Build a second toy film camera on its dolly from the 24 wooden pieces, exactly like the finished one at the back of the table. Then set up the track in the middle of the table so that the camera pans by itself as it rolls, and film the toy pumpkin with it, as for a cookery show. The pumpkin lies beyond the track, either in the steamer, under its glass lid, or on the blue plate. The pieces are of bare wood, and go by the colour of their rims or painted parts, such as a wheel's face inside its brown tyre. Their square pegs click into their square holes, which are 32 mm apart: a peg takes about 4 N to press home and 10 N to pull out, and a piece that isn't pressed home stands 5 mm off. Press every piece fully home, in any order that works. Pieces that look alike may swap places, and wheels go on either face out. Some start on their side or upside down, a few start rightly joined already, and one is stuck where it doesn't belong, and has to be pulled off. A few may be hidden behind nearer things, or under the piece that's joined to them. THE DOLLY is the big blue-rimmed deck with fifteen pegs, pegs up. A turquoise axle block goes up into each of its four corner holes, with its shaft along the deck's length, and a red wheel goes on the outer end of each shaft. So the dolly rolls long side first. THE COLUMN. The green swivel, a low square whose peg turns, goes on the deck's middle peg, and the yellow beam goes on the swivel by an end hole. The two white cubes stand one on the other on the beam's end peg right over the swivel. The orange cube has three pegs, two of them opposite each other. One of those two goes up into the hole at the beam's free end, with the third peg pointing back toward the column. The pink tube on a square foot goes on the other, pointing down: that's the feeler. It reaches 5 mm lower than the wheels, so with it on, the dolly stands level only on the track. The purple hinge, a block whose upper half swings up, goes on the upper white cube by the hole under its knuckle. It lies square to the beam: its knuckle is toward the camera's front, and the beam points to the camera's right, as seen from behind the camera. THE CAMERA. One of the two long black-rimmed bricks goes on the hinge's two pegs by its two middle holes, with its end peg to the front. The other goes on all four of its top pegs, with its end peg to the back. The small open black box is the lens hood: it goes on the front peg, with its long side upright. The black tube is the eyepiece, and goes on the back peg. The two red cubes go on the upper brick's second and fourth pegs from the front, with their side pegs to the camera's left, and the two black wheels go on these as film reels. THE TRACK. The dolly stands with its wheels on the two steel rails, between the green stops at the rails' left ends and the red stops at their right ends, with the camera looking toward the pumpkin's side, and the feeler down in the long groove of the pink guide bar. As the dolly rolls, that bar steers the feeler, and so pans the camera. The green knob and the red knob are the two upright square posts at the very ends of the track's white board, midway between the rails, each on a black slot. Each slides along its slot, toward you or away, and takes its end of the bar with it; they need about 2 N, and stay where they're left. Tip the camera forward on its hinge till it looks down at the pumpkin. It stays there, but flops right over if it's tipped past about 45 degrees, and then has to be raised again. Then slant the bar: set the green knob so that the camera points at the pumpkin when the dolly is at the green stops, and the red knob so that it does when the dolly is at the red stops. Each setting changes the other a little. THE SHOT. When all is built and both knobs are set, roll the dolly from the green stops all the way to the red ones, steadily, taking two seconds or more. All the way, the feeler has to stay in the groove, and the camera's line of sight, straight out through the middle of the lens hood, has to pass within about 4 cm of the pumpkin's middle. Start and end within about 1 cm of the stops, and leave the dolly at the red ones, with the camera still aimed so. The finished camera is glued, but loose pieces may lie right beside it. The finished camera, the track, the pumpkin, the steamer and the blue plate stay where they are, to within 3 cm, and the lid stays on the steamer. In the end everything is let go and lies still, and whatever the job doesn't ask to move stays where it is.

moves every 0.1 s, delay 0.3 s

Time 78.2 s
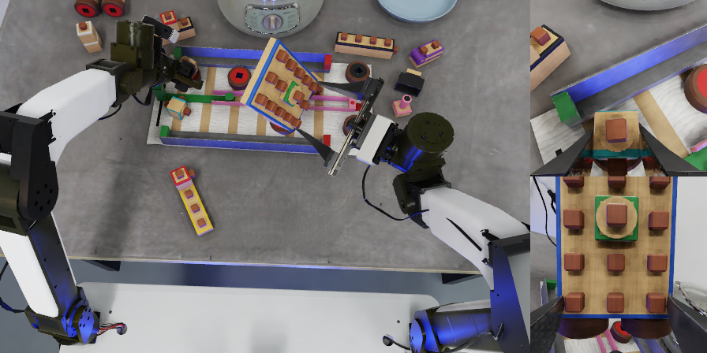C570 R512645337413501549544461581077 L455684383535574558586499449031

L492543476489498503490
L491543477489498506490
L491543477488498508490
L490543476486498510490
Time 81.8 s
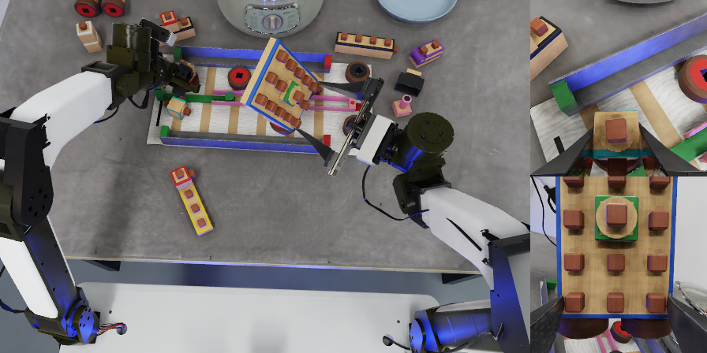C570 R512645337413501549544461581077 L454682380535575556586499449031

L524477471503517498490
L522481474503515499490
L522483474503515499490
L524483472504516498490
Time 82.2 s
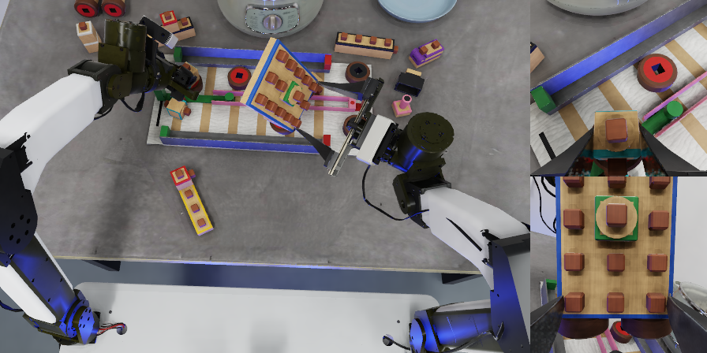C570 R512645337413501549544461581077 L459673370543575551577498437031

L523484473504516498490
L523486473504516498490
L524488471503517498490
L522490473503516498490
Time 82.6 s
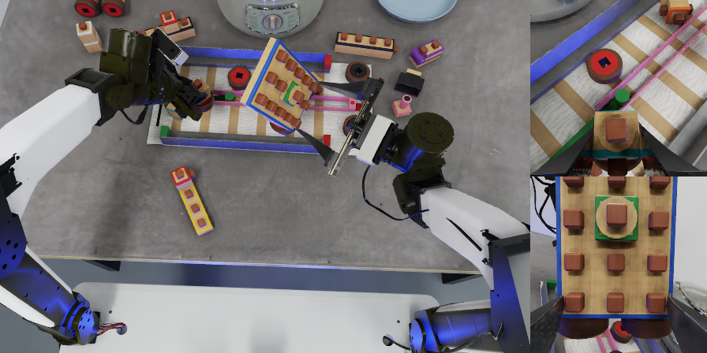C570 R512645337413501549544461581077 L466670359552575542565498424031

L523492473504516498490
L523495471504516498490
L523496473503515497490
L522498473503515497490
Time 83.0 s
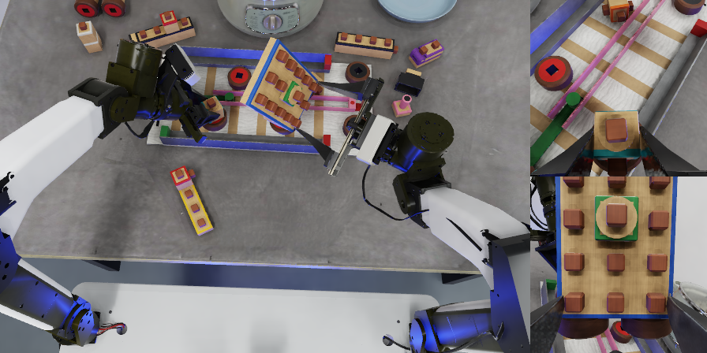C570 R512645337413501549544461581077 L473669347559575531549498413031

L523500472504516497490
L523500473504516497490
L523501474504516496490
L523503473504516496490
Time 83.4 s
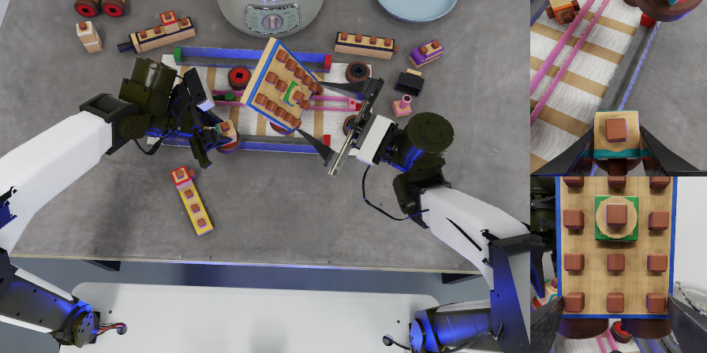C570 R512645337413501549544461581077 L480671336564575519532497405031

L523504474504515496490
L521505478504514496490
L518506482504512496490
L516506485503510496490
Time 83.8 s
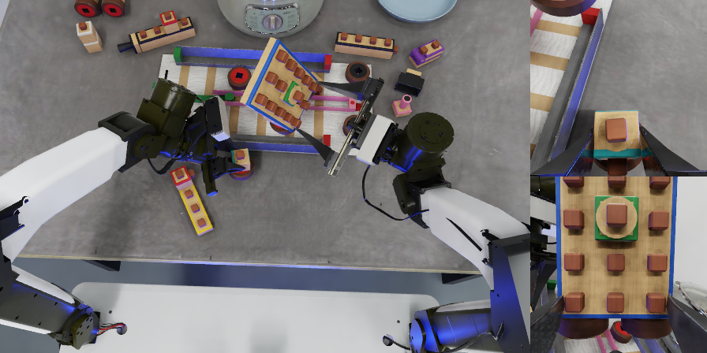C570 R512645337413501549544461581077 L486675324566574507514497401031

L513505490503507496490
L511505495503505496490
L509504497503504496490
L508500498503503496490
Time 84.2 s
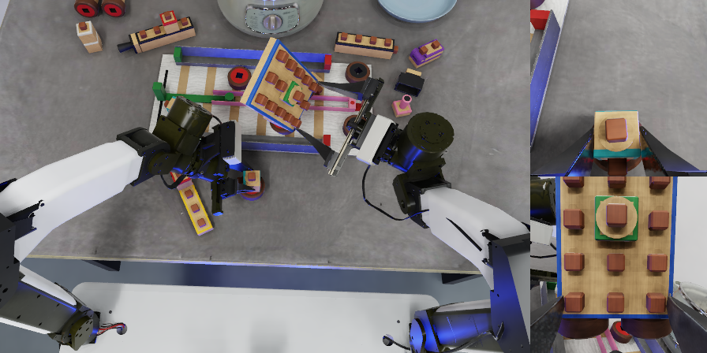C570 R512645337413501549544461581077 L491680316567574498501497400031

L507498500502502496490
L506499501502502496490
L505501501502502496490
L505499501502502496490
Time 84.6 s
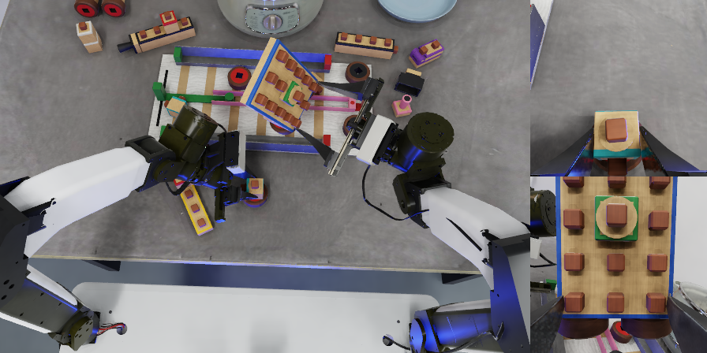C570 R512645337413501549544461581077 L492684315567574497498498400031

L504500502502501497490
L502502502
L501502502
L501502502
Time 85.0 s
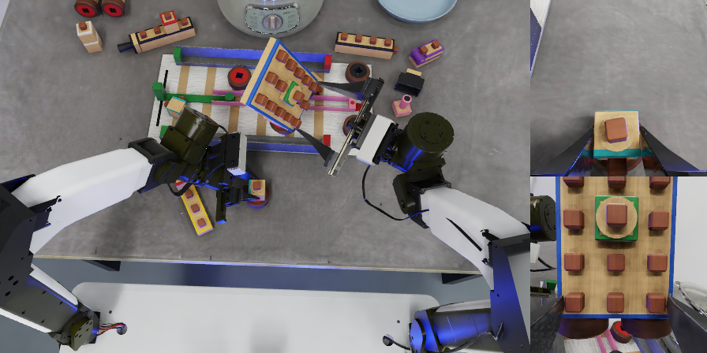C570 R512645337413501549544461581077 L493685314569572496496498400031

L500501502
L500501502
L499502501
L499501502
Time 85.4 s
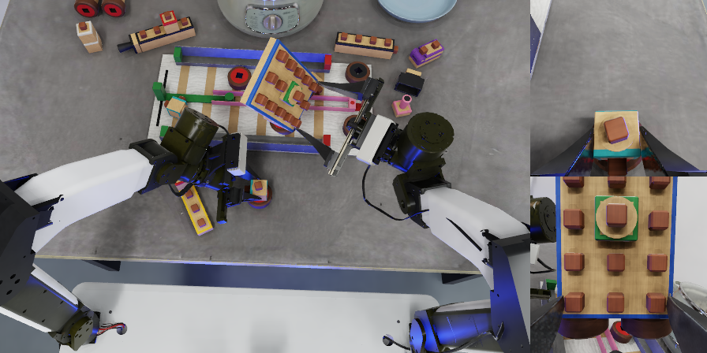C570 R512645337413501549544461581077 L493685314571571495495498400031

L499501502
L499502501
hold
L499501501
L500501501
L500501501
L499501502
L499502502
L499502502
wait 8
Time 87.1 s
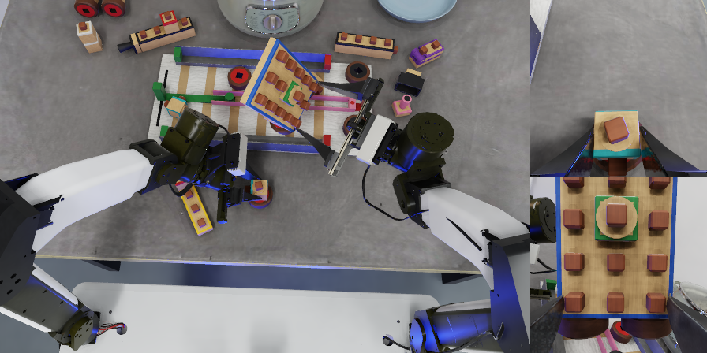C570 R512645337413501549544461581077 L494685314571570495495498400031

R505497503500502500490 L499501501501499501514
R509495505500504500490 L499501500501499501510
R518489509500508500490 L499500500500500501507
R525485513500511500490 L505492498499502497500
R529484516500513500490 L506490498499502495500
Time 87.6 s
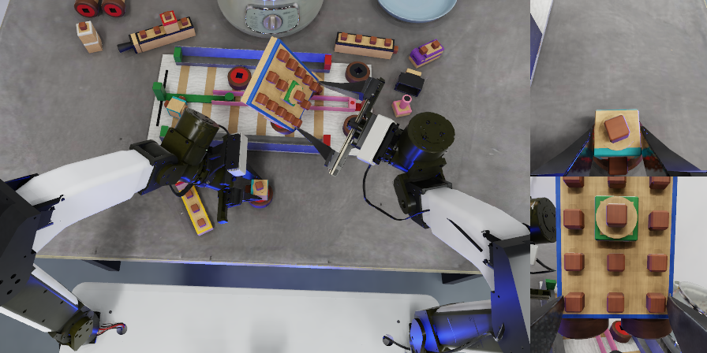C570 R513645338413501549545461580077 L493687315569572497497500400036

R529485516499513500490 L506489499500502495500
R523489512499510500490 L504486498499503494500
R516492509499507500490 L502484497498503494500
R508497505499504500490 L498479497498503494500
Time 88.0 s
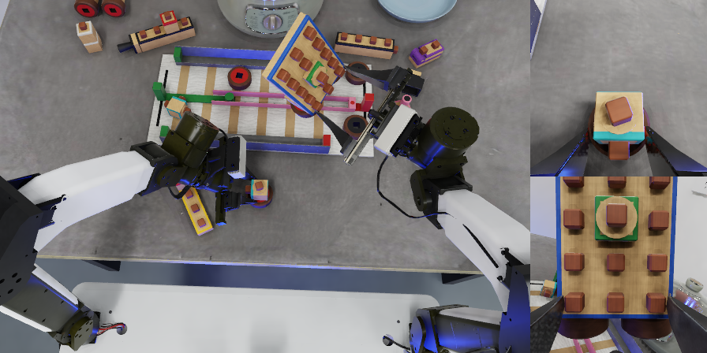C570 R522639342420500561556460573077 L491689315566575498498499400040

R503499502 L495475497499503494500
L492473501500503497500
L491474503500504499500
L490480507501505504500
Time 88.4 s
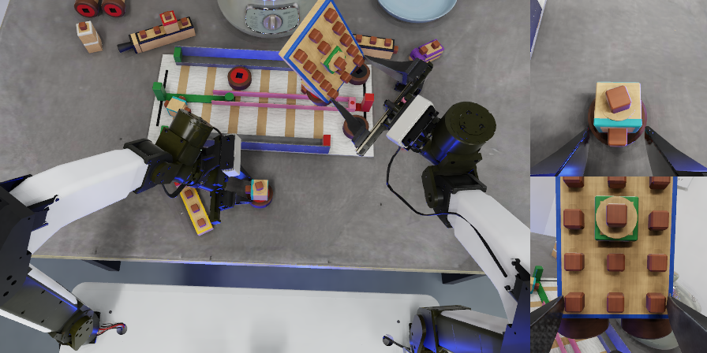C570 R527636344425501567561461569077 L489688315566575497498498400040

L490485511502506508500
L490490515503506512500
L490494516503506515500
L490495517503506516500
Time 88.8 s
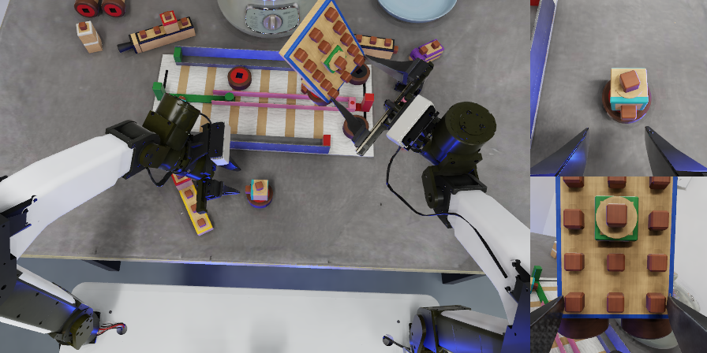C570 R528636344426501567561461568077 L483681318561579497496499400040

L491495517503506516500
L492496516503506516513
L492496516503506515513
L491496517502505515507
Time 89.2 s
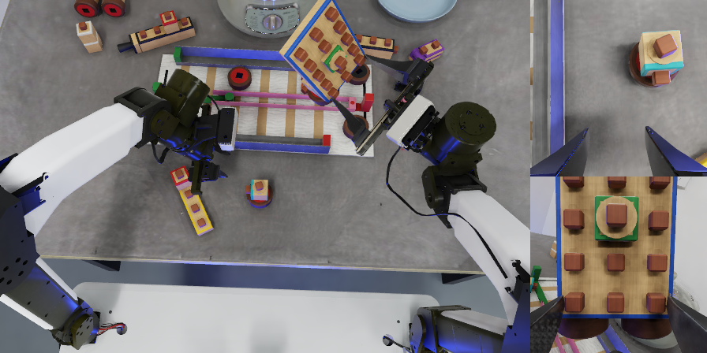C570 R528636345426501567562461568077 L477681326539592499490503401040

L492496517502505515500
L492497517502505516500
L492497517503505516500
L491497517503505516500
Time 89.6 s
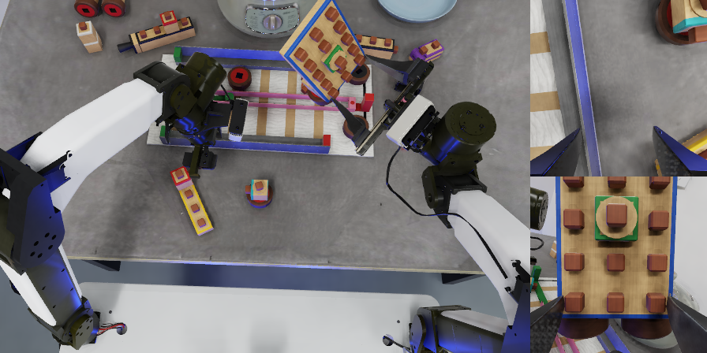C570 R528636345426501567562461568077 L472682335514599503483505402052

L492497517502505516500
L492497517502505516500
L491498517502504516500
L491498517502504515500
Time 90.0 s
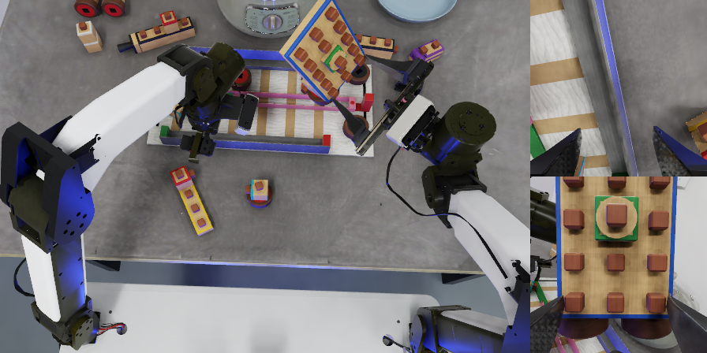C570 R528636345426501567562461568077 L467682343489599509476506403052

L491498517502504515500
L497498509501503508500
L498498507500502507500
L498498509500502508500
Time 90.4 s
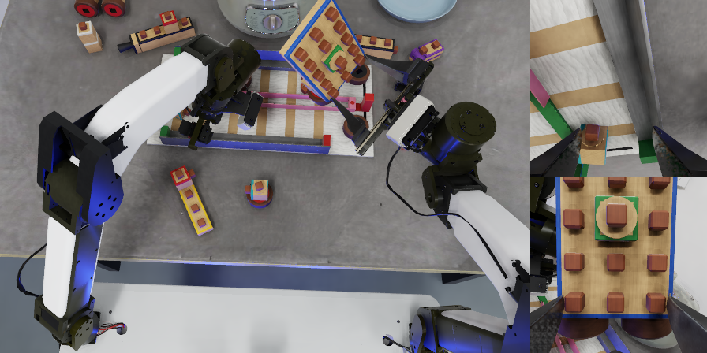C570 R528636345426501567562461568077 L462683351465592516469505405052

L497500509500502509500
L500500503499502504500
L501499502500501502500
L502499503500501502500
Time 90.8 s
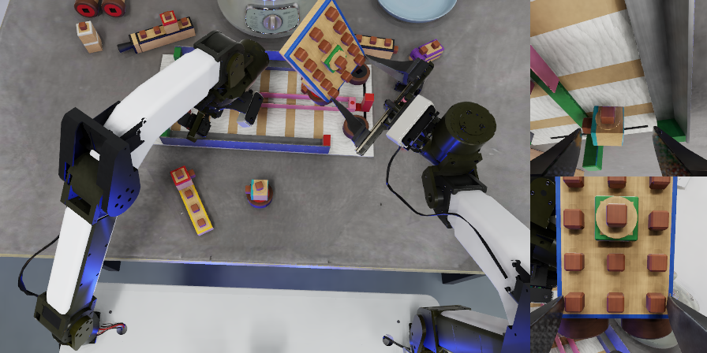C570 R528636345426501567562461568077 L459683356452585521465503406052

L501500504500501503500
L501500503499501503500
L502500501
L502500501499501500500
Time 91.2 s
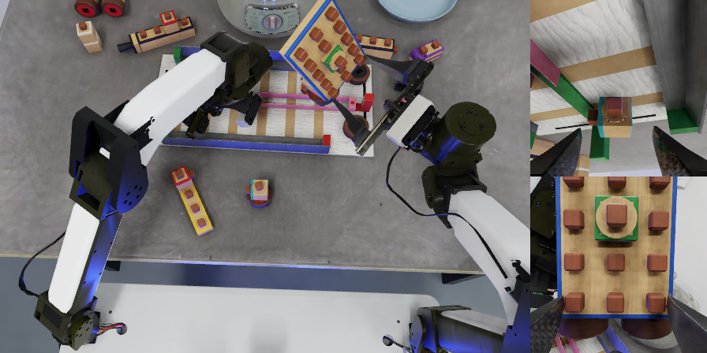C570 R528636345426501567562461568077 L457683359445580524463502407052

L502500502499501501500
L503500501
L504501498
L505500497498500497500
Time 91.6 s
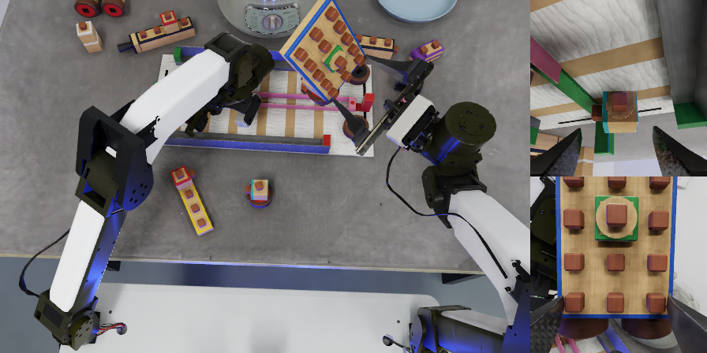C570 R528636345426501567562461568077 L456683361441576525461501408052

L505500497498499496500
L505501497498499496500
L505501497498499496500
L505501497498499496500
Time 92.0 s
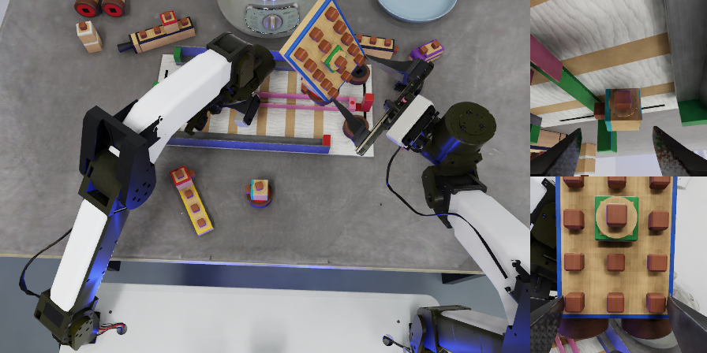C570 R528636345426501567562461568077 L456683361439575526461500408052

L505501496498499496500
L505502496498499496500
L505502497498499496500
L505502497498499496500
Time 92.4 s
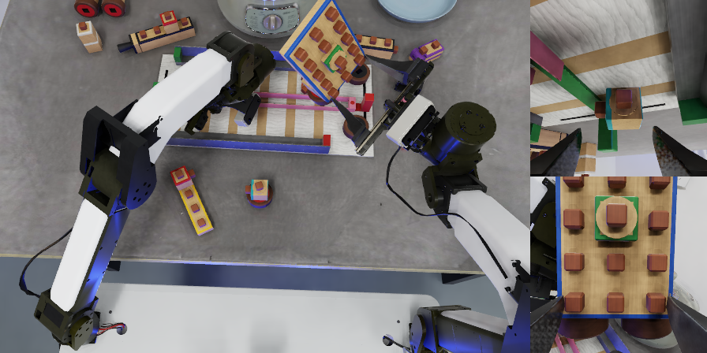C570 R528636345426501567562461568077 L456683362439575526461500408052

L505501496498499496500
L505501496499499496500
L505501497499499496500
L505501497499499496500
L505500497499499496500
L505499497499499496500
L505499497499499496500
L505500497499499496500
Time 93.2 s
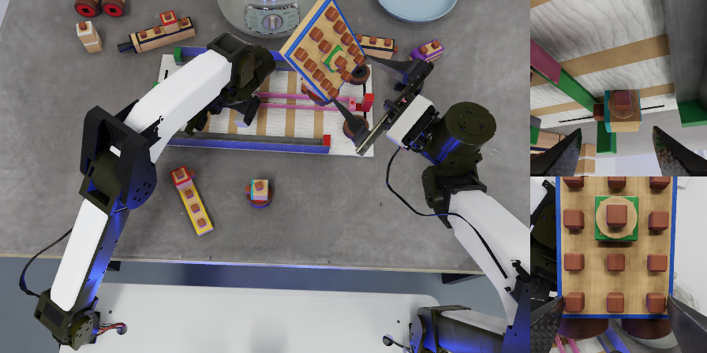C570 R528636345426501567562461568077 L455683361439575526461499408052

L505500497499499496500
L505499497499499496500
L505499497499499496500
L505500497499499496500
L505500497499499496500
L505499497499499496500
L503502498499499496500
L502504499499499496500
L498508501499499495500
L495511502499499495500
L494512503499499495500
L496511504499499495500
L499509503500499495500
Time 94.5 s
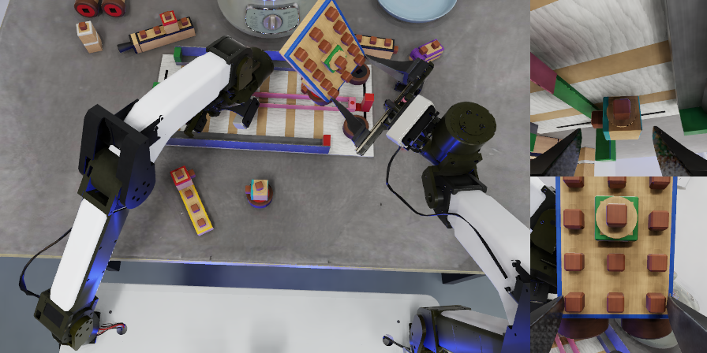C570 R528636345426501567562461568077 L454686362439575525461499408052

L500507501500500495500
L502503500499500495500
L504499500499500495500
L505499499499500495500
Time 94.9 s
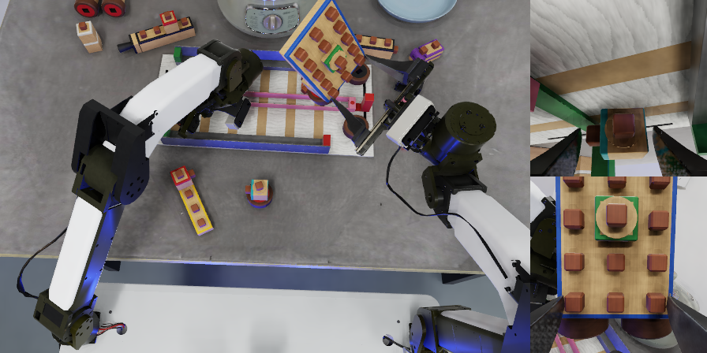C570 R528636345426501567562461568077 L450690363439575524462499407052

L506499499499499495500
L506499499499499495460
L506499498499499495460
L506500498499499495460
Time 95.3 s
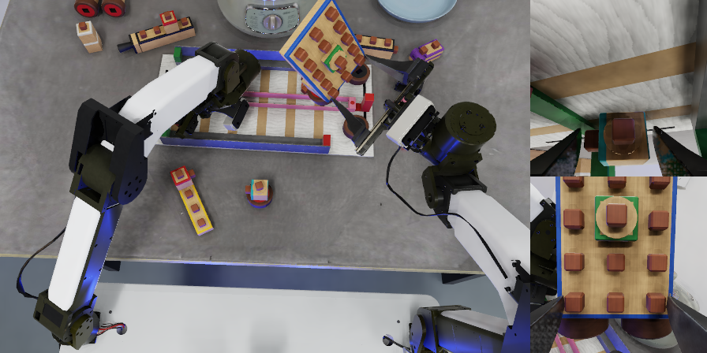C570 R528636345426501567562461568077 L449691364439575525461499408052

L506500498499499496460
L506500498499499496460
L506497497499499496490
L505494497499499496490
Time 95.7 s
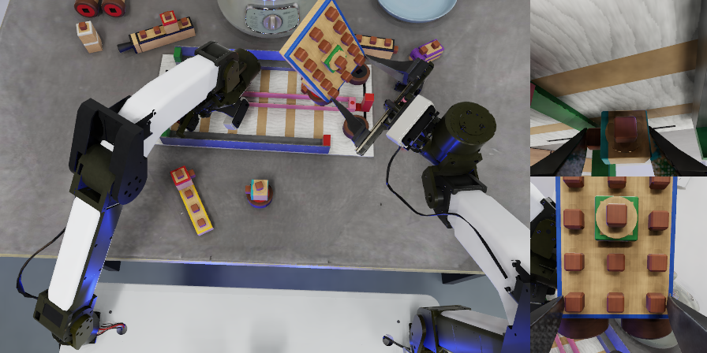C570 R528636345426501567562461568077 L449691364439575525461499408043

L505487497499499495490
L505480497499499495490
L505475497499499495490
L504474496499500496490
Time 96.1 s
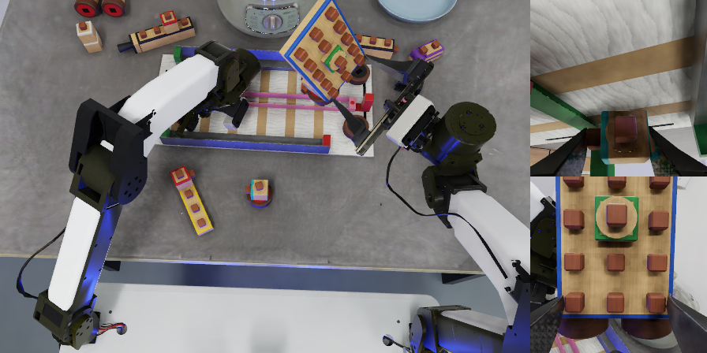C570 R528636345426501567562461568077 L449690364439575524462499408043

L504484495499499496490
L505492496499499496490
L505497497499499496490
L506498498499500495490
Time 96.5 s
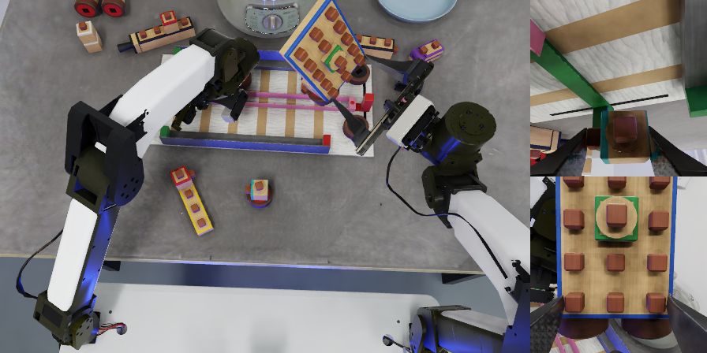C570 R528636345426501567562461568077 L449682364439575525462499408043

L506499498499500495490
L506499498499499495490
L506498497499499495490
L505498497499499496490
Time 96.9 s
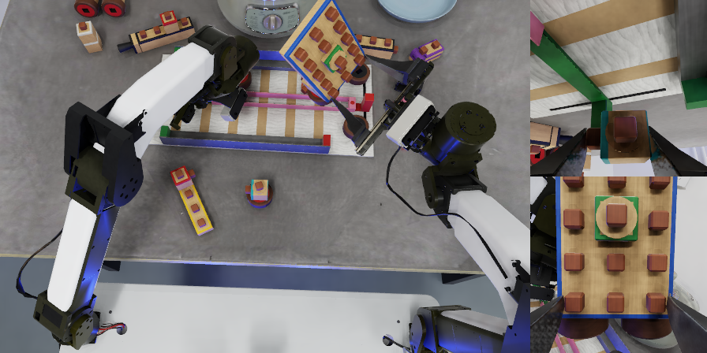C570 R528636345426501567562461568077 L449681363439575525462499408043

L505499497499499496490
L505499497499499495490
L506499498500499495490
L506499498500499495490
L506498498499499495490
L506498497499499496490
L505498497499499496490
L505499497499500496490
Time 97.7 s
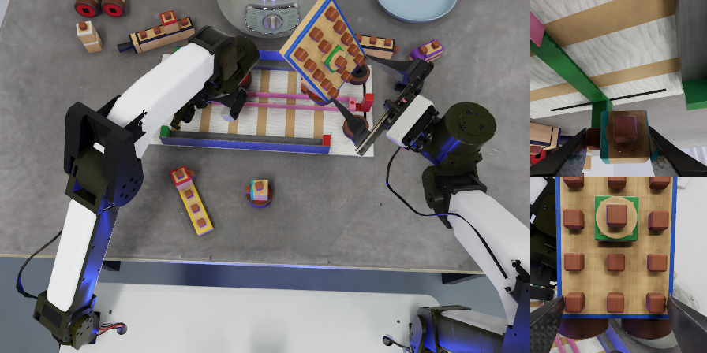C570 R528636345426501567562461568077 L449681363439575525462499408043

L505500498499500496490
L506499498499500495490
L506498498500499495490
L506499498499499495490
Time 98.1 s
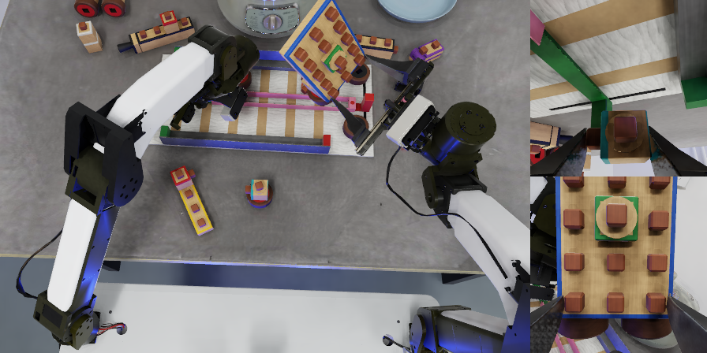C570 R528636345426501567562461568077 L449681363439575525462499408043

L505498498499499496490
L505498497499499496490
L505499497499499496490
L505500497499499496490
L505500497499499496490
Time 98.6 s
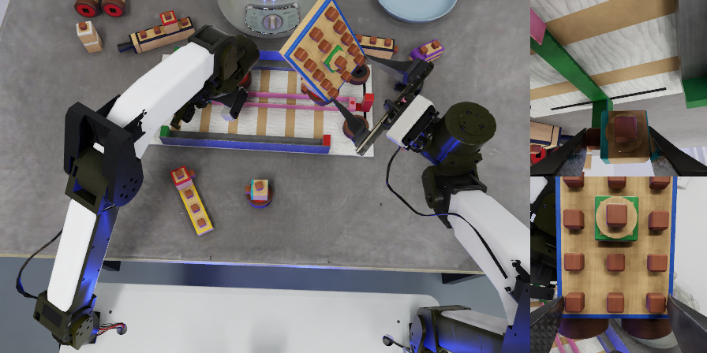C570 R528636345426501567562461568077 L449681363439575525462499408043

L506500498500498495490
L507500499501497494490
L509499501502494490490
L511499502504491487490
L514500502505488484490
L515500503506486482490
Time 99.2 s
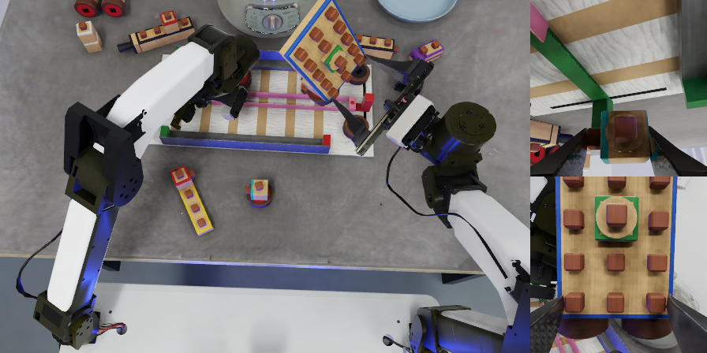C570 R528636345426501567562461568077 L449681363439575525463500407043

L516499503507486481490
L517499504507486481490
L518497505508486480490
L519495506509485480490
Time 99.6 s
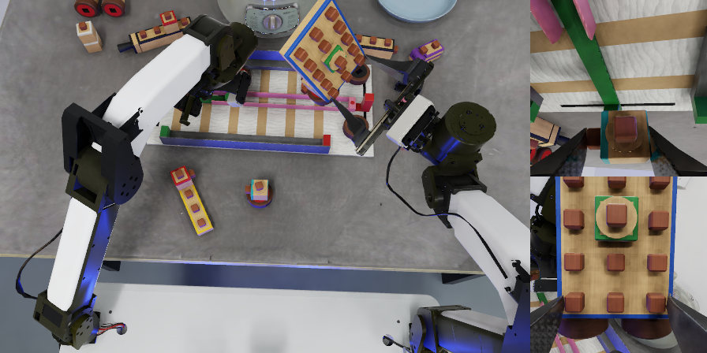C570 R528636345426501567562461568077 L453680365448582524477513404043

L519495507509485479490
L519494507509486479490
L520493507510486479490
L520493507509486479490
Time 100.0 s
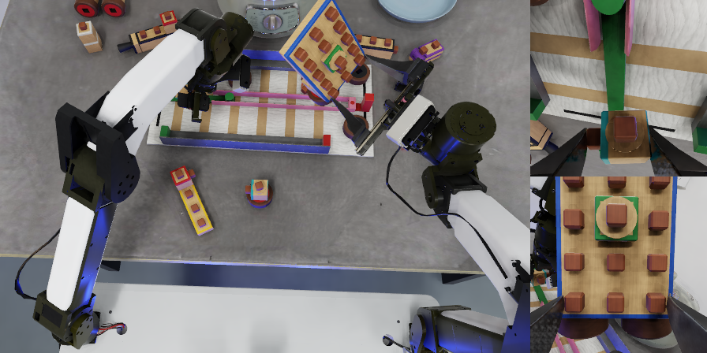C570 R528636345426501567562461568077 L456681367459588523497524403043

L520493508509486479490
L520493508509486479490
L520492508510486479490
L520492508510486479490
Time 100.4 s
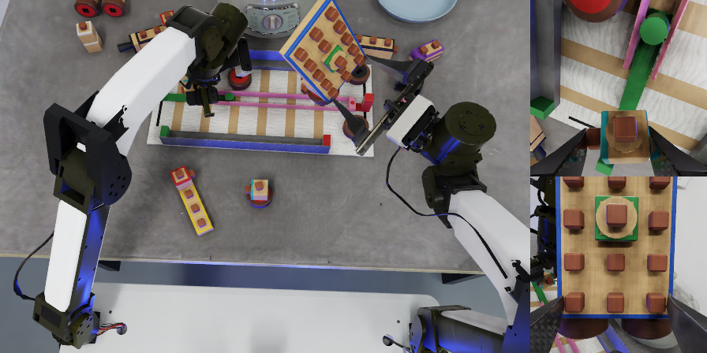C570 R528636345426501567562461568077 L460680370472592527519533408043

L521491509510487479490
L521490510510487479490
L521490510510487479490
L521489511511487478490
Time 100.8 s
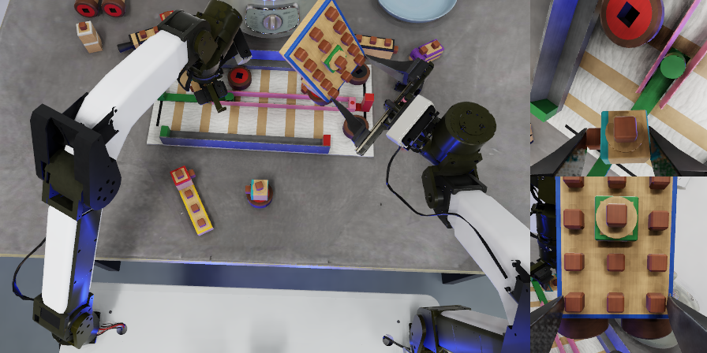C570 R528636345426501567562461568077 L464679372484593534542537417043

L521488511511487478490
L521487512511487479490
L521487511511487479490
L521487511511487479490
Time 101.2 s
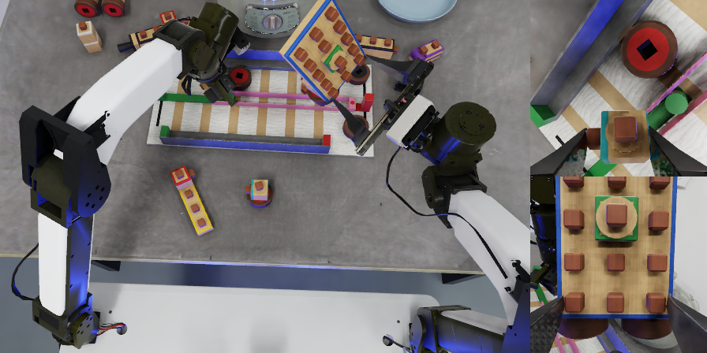C570 R528636345426501567562461568077 L468679374495591542562536430043

L522486511511488478490
L522485511511488478490
L522484511511488478490
L522484511511488479490
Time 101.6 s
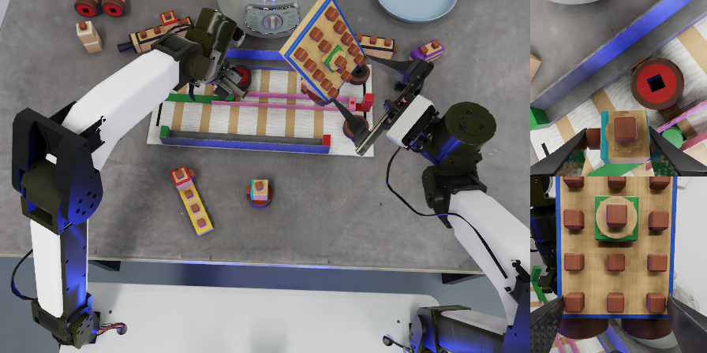C570 R528636345426501567562461568077 L472679377502585552580530447043

L521484511511489480490
L520484511512489480490
L518487510511490481490
L517490509510491483490
